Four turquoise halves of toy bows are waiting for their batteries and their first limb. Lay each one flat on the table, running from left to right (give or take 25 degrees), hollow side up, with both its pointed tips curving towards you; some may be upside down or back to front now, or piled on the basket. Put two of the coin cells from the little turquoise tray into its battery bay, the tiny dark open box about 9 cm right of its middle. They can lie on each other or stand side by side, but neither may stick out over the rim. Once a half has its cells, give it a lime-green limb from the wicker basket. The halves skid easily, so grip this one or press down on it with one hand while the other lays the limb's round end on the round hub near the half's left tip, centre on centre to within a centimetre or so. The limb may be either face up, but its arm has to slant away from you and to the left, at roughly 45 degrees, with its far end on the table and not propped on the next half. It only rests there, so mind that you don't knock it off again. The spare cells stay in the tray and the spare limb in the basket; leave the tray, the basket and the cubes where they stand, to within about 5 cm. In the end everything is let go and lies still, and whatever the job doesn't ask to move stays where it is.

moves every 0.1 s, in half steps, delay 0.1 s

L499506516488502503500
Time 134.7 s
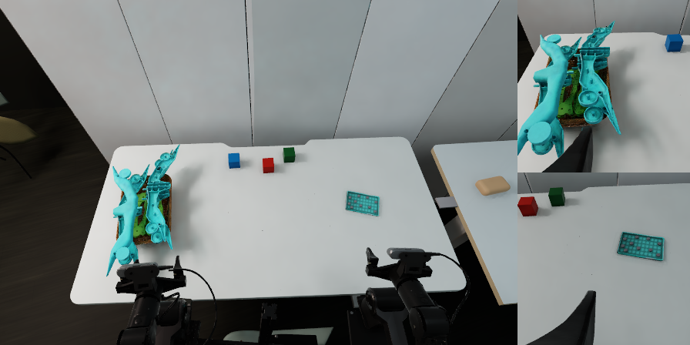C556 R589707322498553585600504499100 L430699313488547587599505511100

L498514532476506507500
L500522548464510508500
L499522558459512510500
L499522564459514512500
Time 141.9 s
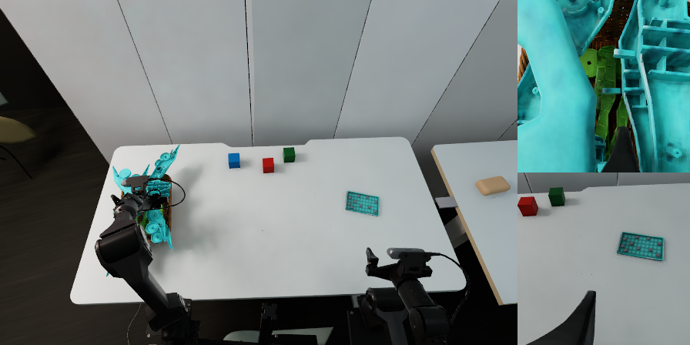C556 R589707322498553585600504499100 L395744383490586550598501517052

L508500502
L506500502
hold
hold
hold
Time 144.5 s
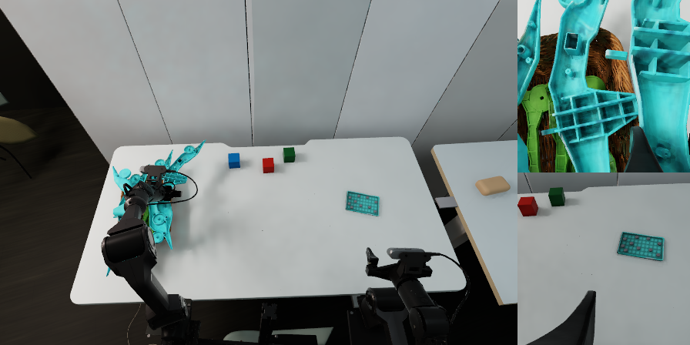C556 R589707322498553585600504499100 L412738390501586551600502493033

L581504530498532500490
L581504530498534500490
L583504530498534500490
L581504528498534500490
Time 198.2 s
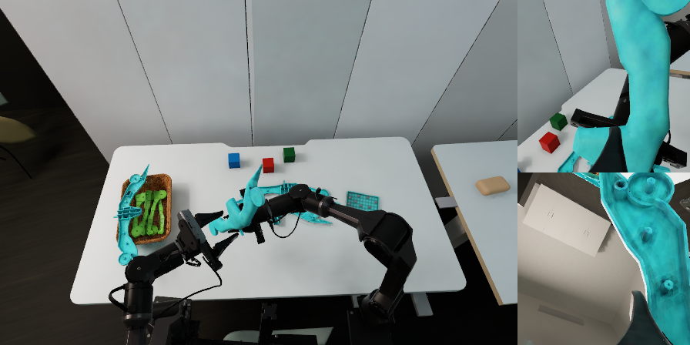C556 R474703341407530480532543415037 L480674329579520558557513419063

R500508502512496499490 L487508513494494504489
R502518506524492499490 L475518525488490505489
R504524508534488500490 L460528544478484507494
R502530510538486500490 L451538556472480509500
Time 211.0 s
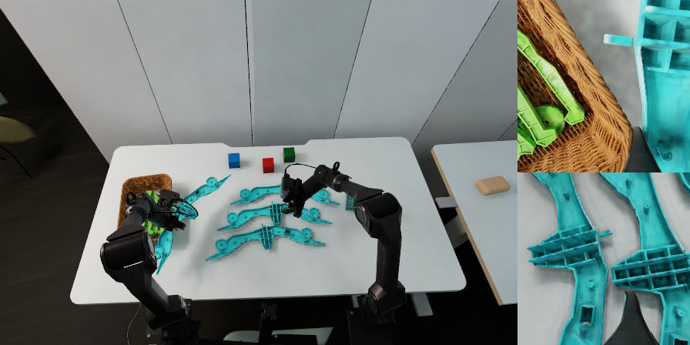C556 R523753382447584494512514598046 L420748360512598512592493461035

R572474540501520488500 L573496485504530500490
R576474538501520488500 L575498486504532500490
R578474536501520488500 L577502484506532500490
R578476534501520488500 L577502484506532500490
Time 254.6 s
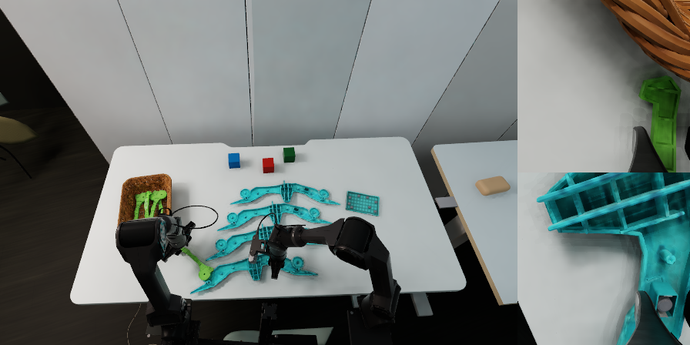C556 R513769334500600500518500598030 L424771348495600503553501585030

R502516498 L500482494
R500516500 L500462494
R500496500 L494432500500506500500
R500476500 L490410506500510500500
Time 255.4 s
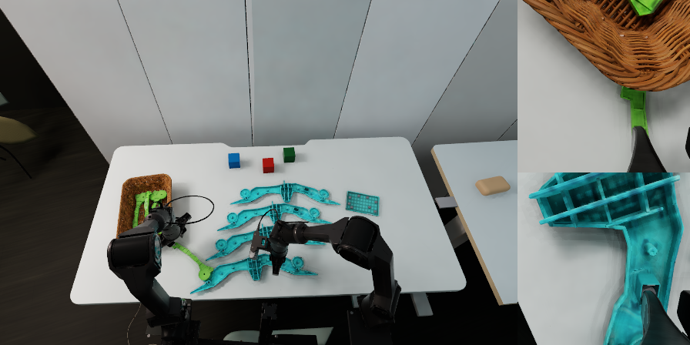C556 R514765338500600501518499598020 L421757352494600507562498579031

R548486576 L481460515504518500500
R532488550 L488472507502512500500
R534490550 L488472507504510500500
R541492554 L486468507504512500500
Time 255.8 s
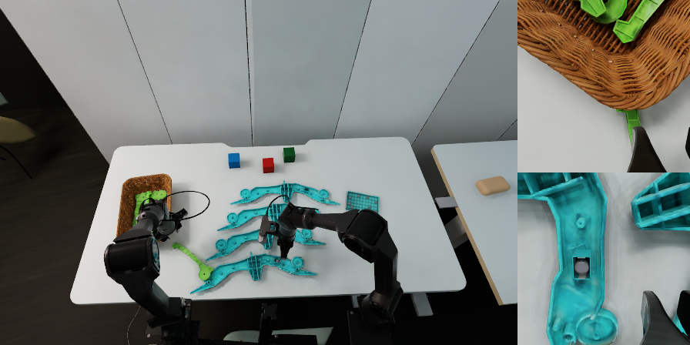C556 R521763350499600501518499598020 L418752354494599509569497572031

R551494565 L483462511506516500500
R540496546498502498500 L488468509504512500500
R544498542 L490470510504512500500
R550500544 L488468509504512502500
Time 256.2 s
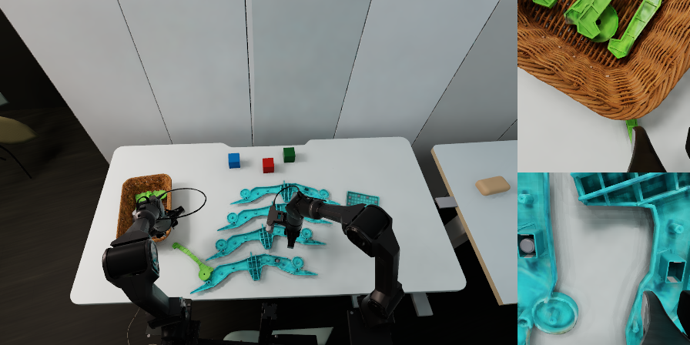C556 R527763359498600502519498598020 L416748356495599512574496567031

R561500555 L483462513504514502500
R548500540 L488470509504510500500
R550500536 L488470509504510500500
R556500537 L487468511506512500500
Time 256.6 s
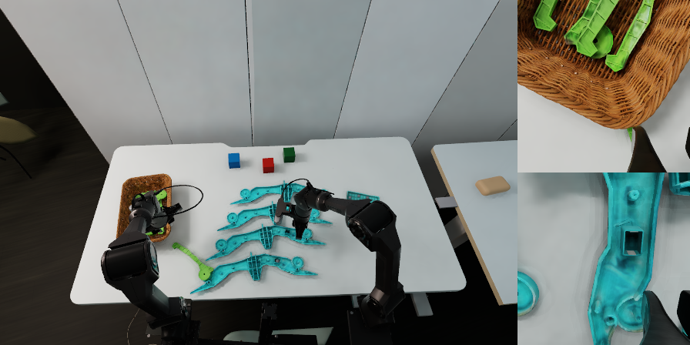C556 R536763367499600502519498598020 L413744358494599514579496562031

R566500545 L483462515506516502500
R550498534 L489468512504512502500
R553500531 L489470512504512502500
R561500531 L487468513506512502500
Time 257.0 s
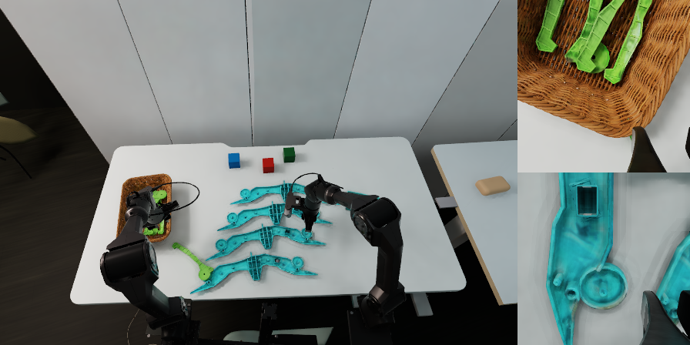C556 R545764374499600502519498598020 L411741361494598517583495555031

R572500536 L483464517506514502500
R555498527 L489472512506510500500
R555498523 L489470512506510500500
R563500523 L489470514506512502500
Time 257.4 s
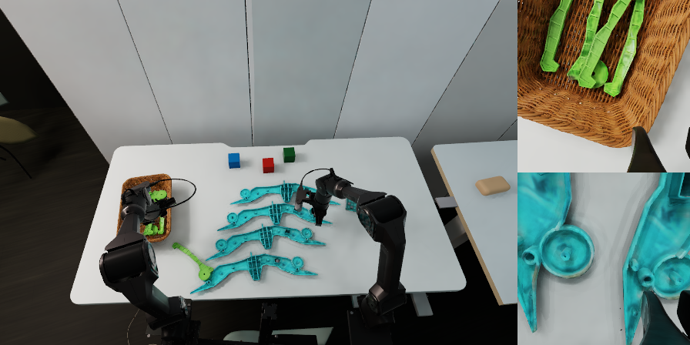C556 R554764380499600502519498598020 L408737364494598520587495550031

R575500528 L485464517506514502500
R557500519 L489470512504510502500
R557498515 L489472512504512502500
R565500515 L489472512504512502500
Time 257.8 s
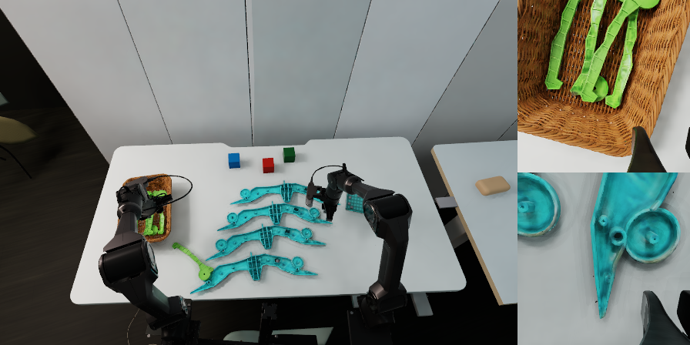C556 R565765384500600502519498598020 L406733367494597524590495543031

R577500518 L485466515506516502500
R559498513 L492476510504510500500
R560498509496502500500 L492476510504512502500
R568498507 L489476512504512502500
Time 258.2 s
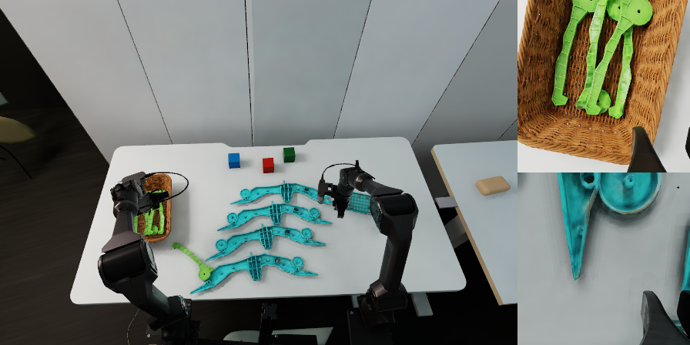C556 R576765388500600501519499598020 L404729369494596527593496537031

R580500508 L485470513504514504500
R562498503 L490478510502510502500
R560498501 L492478508502510502500
R566498499 L490476510502512502500
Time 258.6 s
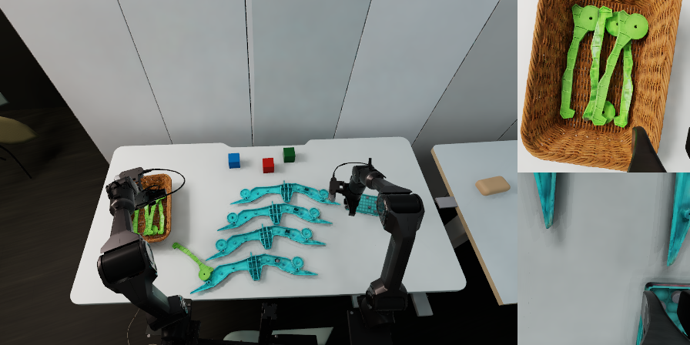C556 R587766389500600501520499598020 L401725372493595530595498530031

R576500500498498502500 L487472511504514502500
R560498497 L492480508504510500500
R552498497 L494484506502508500500
R546498496 L496486504502508500500
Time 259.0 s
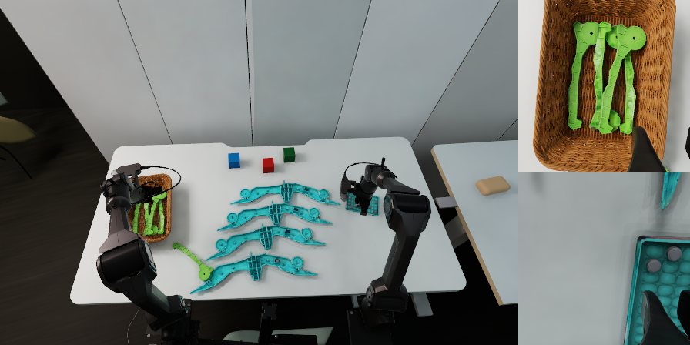C556 R598766390501600501520499598020 L399722374493594533597499524031

R546498494 L496486504502506500500
R542498492 L496486504502506500500
R534496494 L498488502
R520496495 L500492500
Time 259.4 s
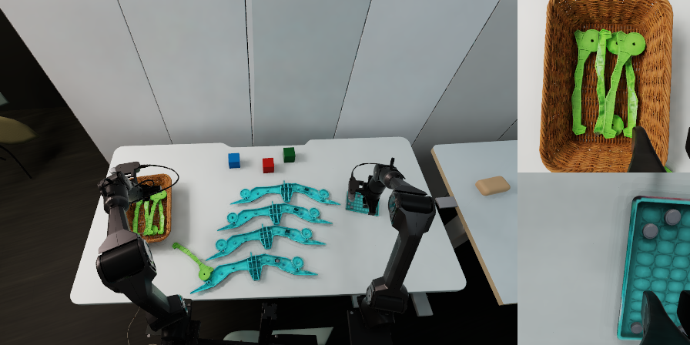C556 R605766390501600501519499598020 L398720375492593535598500521031

R516496495498502502500 L500492500500504498500
R514496495 L498492502
R516498493 L498490502500504500500
R518496495 L498490502500504500500
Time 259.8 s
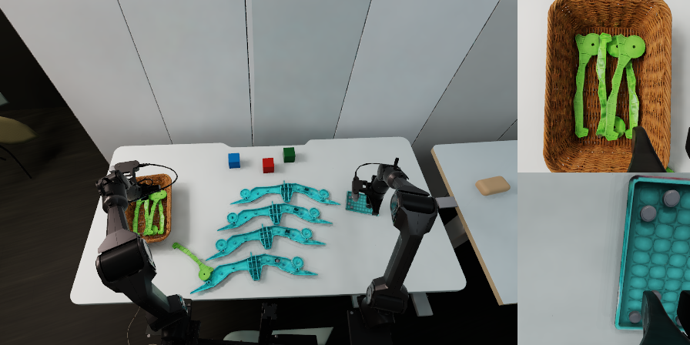C556 R608766390501600501520499598020 L397719375493593536598501519031

R518496495 L498488502500504500500
R514496495 L498490500
R508498494 L500494500
R502498494 L502496498
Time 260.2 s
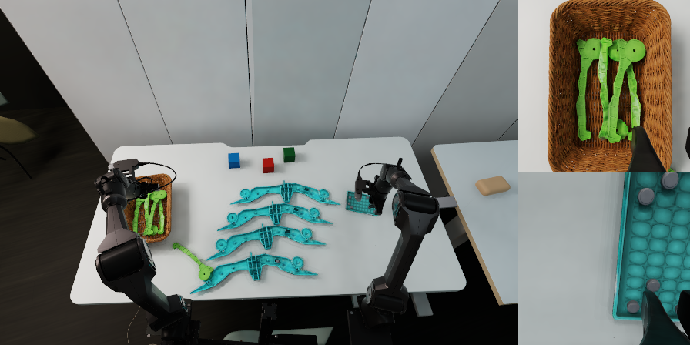C556 R611766390501600502520498598020 L396718376492593536599502517031

R500496494 L502498498
R500496494 L502498496
R498496494 L502498496
R498496494
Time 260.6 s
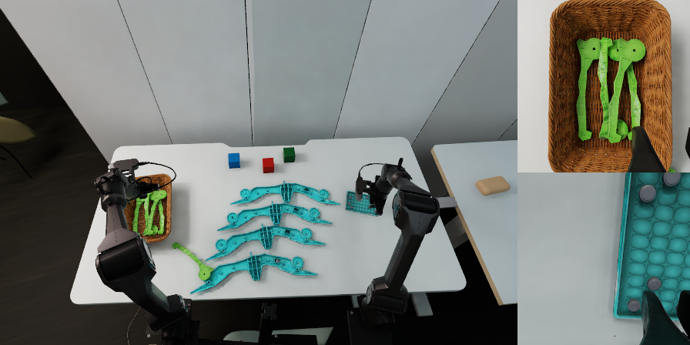C556 R611766390500600501520499598020 L396718376493593536599501517031

R500496498
hold
hold
hold
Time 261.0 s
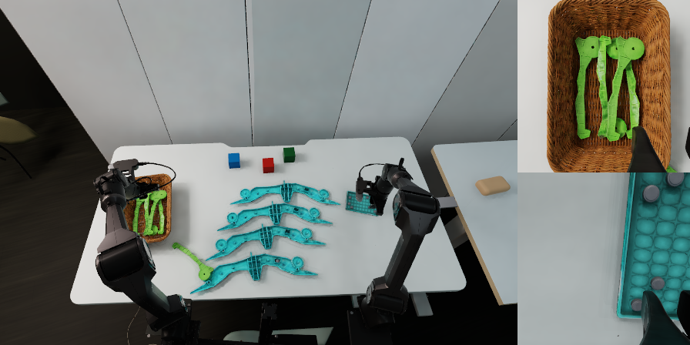C556 R611766389500600500520500598020 L397718376493593535599501517031

hold
R498508500
R498516502
R496520502
R496526500500500498500
R496528500
R496526498
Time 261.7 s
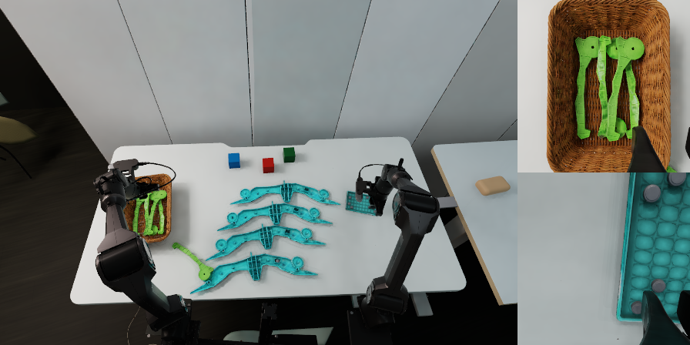C556 R611768390500600500520500598020 L397718376493593535599501517031

R496528496
R494528494
R494524494
R496518494
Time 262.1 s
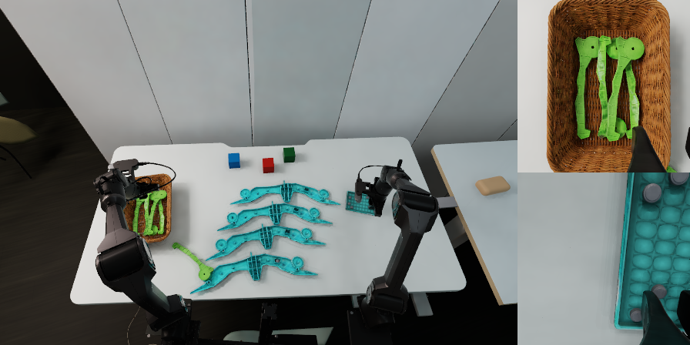C556 R611770390500600501520500598020 L397718376493593535599501517031

R496514494
R496512494
R496512494
R496512494
R496510494
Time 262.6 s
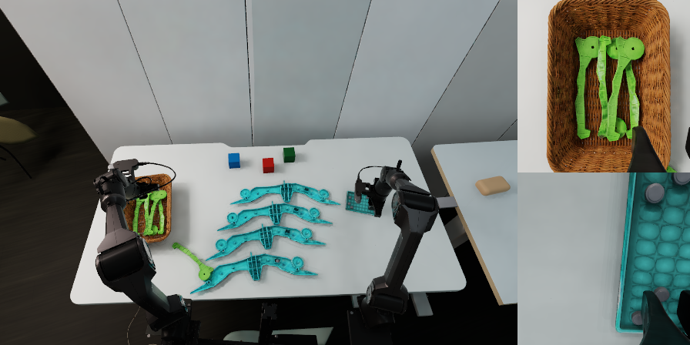C556 R611771390500600500520500598020 L397718376493593535599501517031

R498508496
R498504500
hold
hold
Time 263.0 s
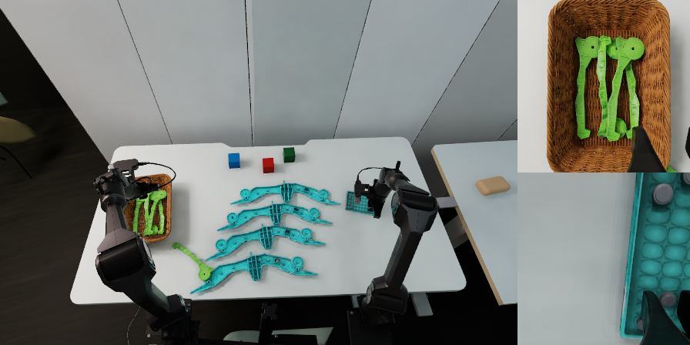C556 R611772389500600500520500598020 L397718376493593535599501517031

hold
hold
R500498500502500500480
R500498500502500500480
R500500500500500500492
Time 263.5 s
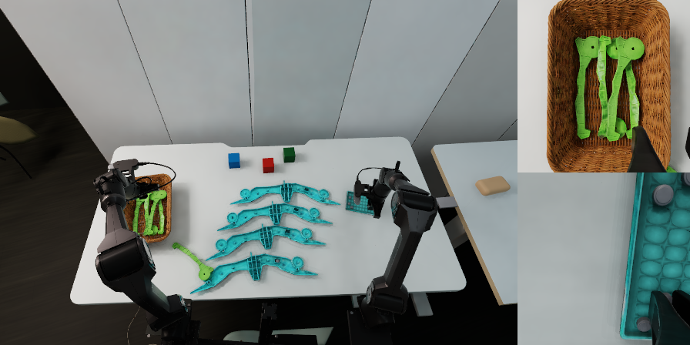C556 R611772389500600500520500598009 L397718376493593535599501517031

R500498500500500500492
R500498500500500500492
hold
R500478500
R498456498
R472450507
R443450513
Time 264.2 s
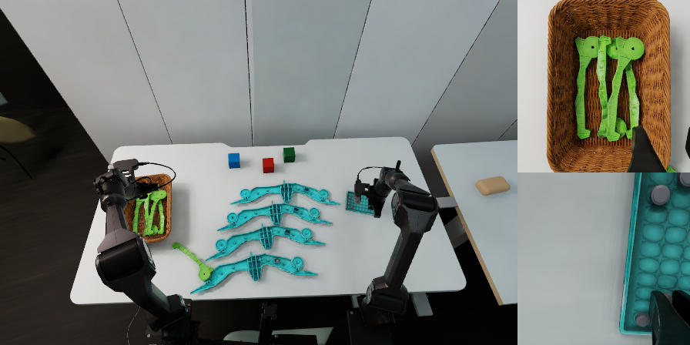C556 R610770389500600500520500598009 L397718376493593535599501517031

R435460517
R429468521
R425476522502502500492
R419480522
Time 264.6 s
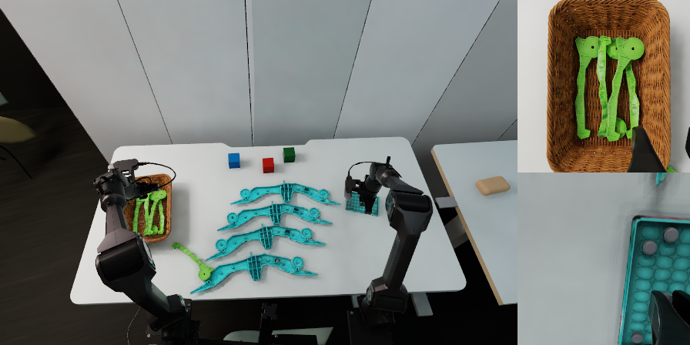C556 R599766391500600499520501598009 L397718376493593535599501517031

R439482519
R439484515502504500492
R431486511
R421488510
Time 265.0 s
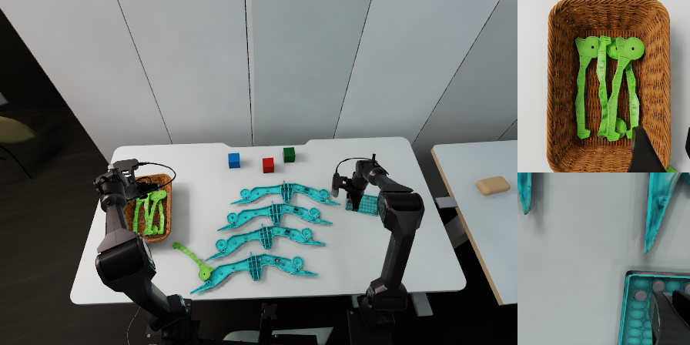C556 R588764393500600501520499598009 L397718376493593535599501517031

R435490509
R436492505500504502492
R432494501
R420492500
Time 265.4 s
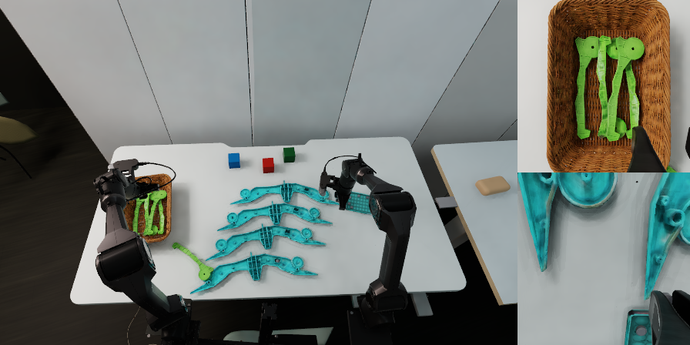C556 R576763394500600501521499598009 L397718376493593535599501517031

R436492501
R434492497
R430492493
R420492490498504500492
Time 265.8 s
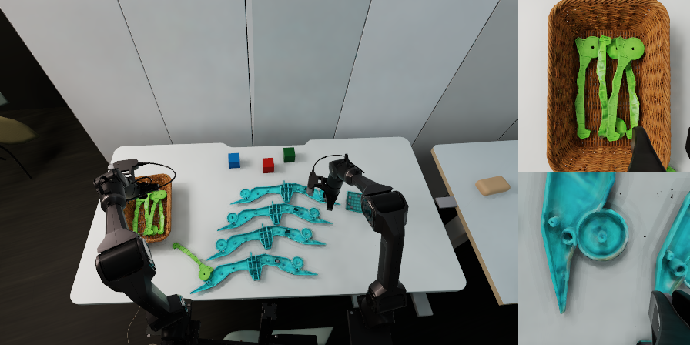C556 R565762393499600501522499598009 L397718376493593535599501517031

R436492493
R436492491
R435492487
R431492487
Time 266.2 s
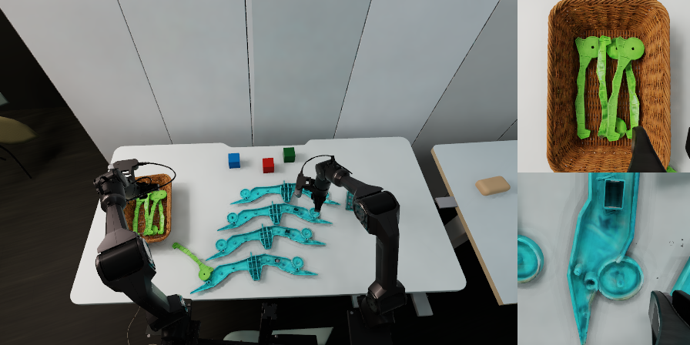C556 R553762391499600501523499597009 L397718376493593535599501517031

R442494489
R452498492500504500492
R462500494
R464502496
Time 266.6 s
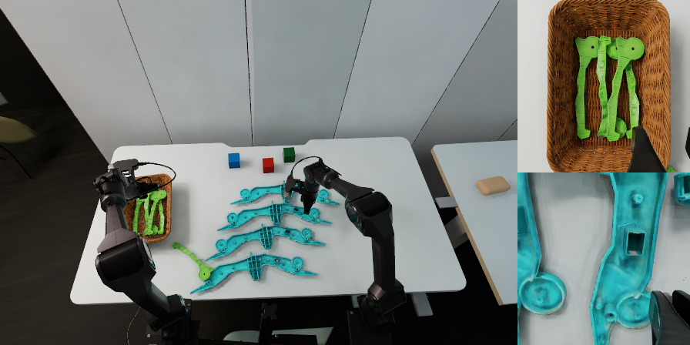C556 R544762389499600501523499597009 L397718376493593535599501517031

R468502498
R478500501
R486502503
R492506504
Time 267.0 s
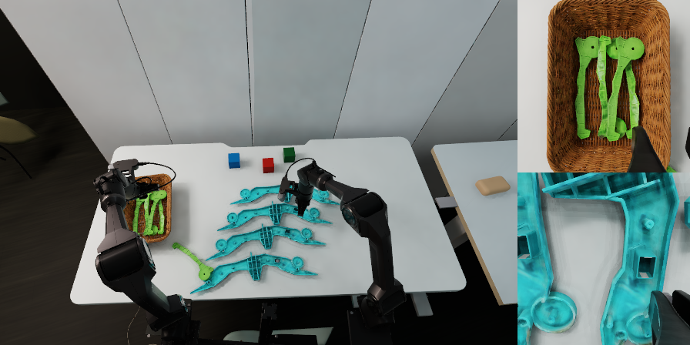C556 R539763388499600501524499597009 L397718376493593535599501517031

R492510506
R490512506
R490514506
R490508508
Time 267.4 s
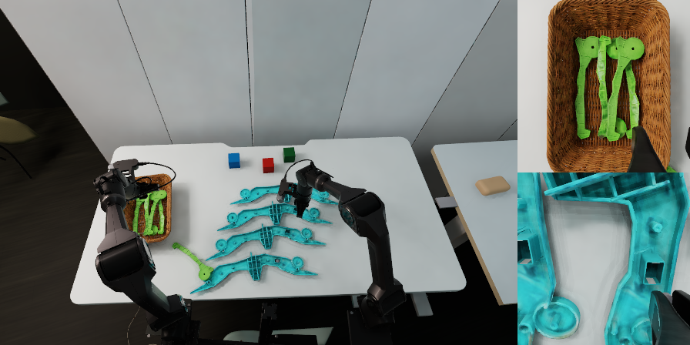C556 R538765387500600499524501597009 L397718376493593535599501517031

R492502510
R493498512
R493496512
R495496512
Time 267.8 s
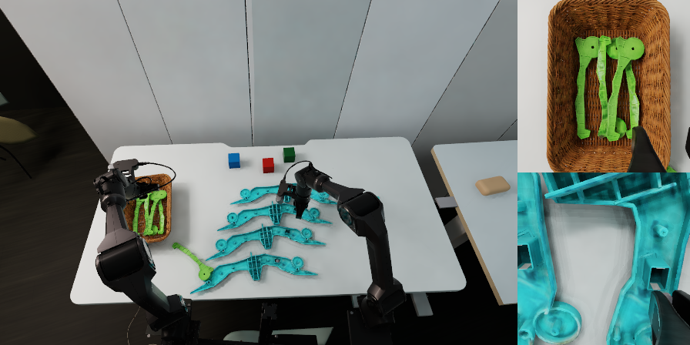C556 R538766387500600499524501597009 L397718376493593535599501517031

R496496508
R498498504
hold
hold
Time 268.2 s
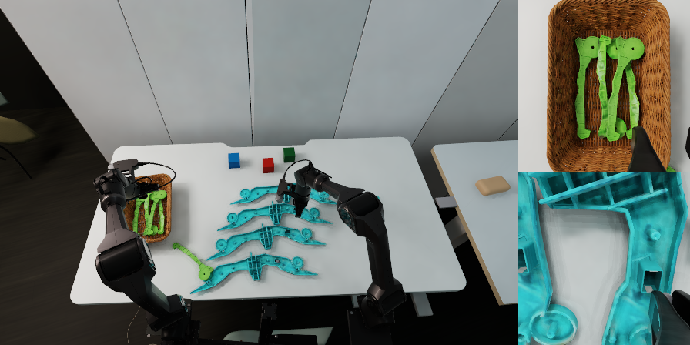C556 R537766388500600500524500597009 L397718376493593535599501517031

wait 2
R494500496
R490502494
R492502494
R492504492
R490504490
R494504490
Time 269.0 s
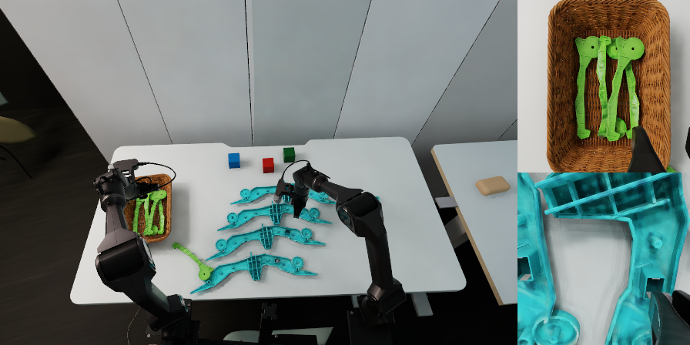C556 R536766387500600501524499597009 L397718376493593535599501517031

R498506492
R502506494
R504506494
R504504494
R504504494
R504504494
R504504494
R502502496
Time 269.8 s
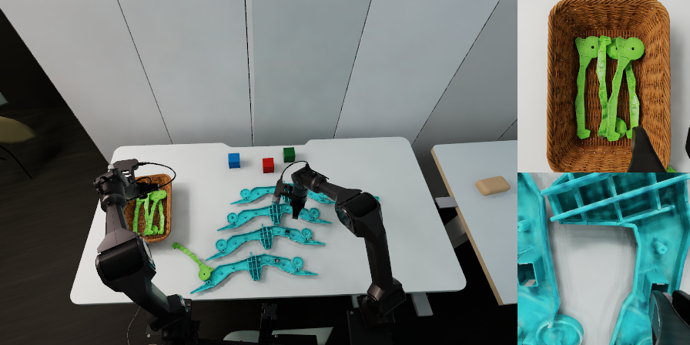C556 R535766387500600501524499597009 L397718376493593535599501517031

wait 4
R500500498
R500504498
R500506498
R498508500
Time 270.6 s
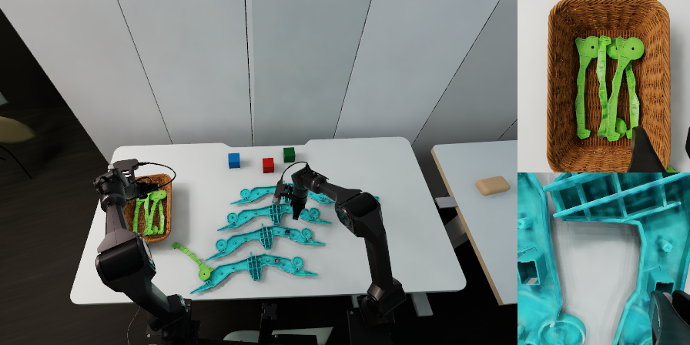C556 R535767386500600500524500597009 L397718376493593535599501517031

R498508502
R498510502
R498510502
R498506502
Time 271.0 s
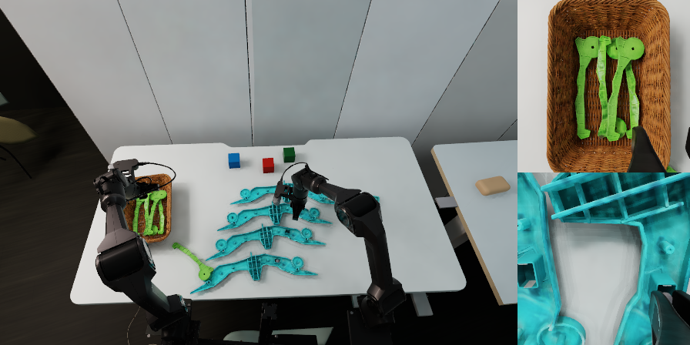C556 R535768386500600500524500597009 L397718376493593535599501517031

R498504502
R498504502
R498504502
R498504502
R498504502
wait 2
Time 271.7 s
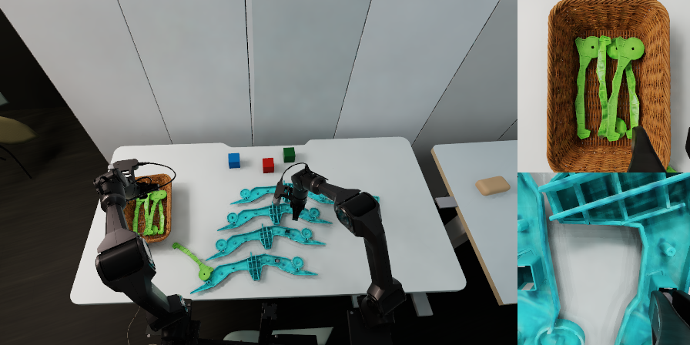C556 R535768386500600500524500597009 L397718376493593535599501517031

hold
R500500502500500500514 L496510508498504500500
R500500502500500500513 L493520514494506500500
R502478502500500500510 L489532521488508501500
R508458500 L489546523484510501500
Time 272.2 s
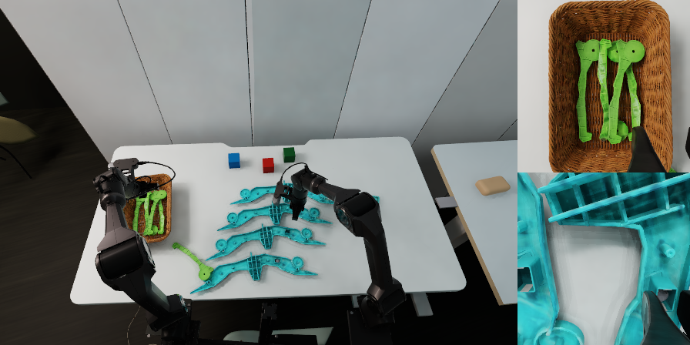C556 R535768386500600501524499597020 L396718377493593535599501515031

R535458512 L487552523480510501500
R561460525 L487554523480512503500
R578466534 L489552521480514503500
R588476534 L491552520480514503500
